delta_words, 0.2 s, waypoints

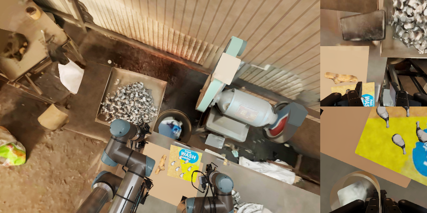R 302 1199 -172, 0 100 0, -12 0 99, 6. L -63 1042 43, 33 94 -10, 28 0 96, 52. Camera 1234, 1 98 21, 100 -1 0

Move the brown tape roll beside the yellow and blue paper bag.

R right 0 open 17 L right 0 tipaway 0 close 1
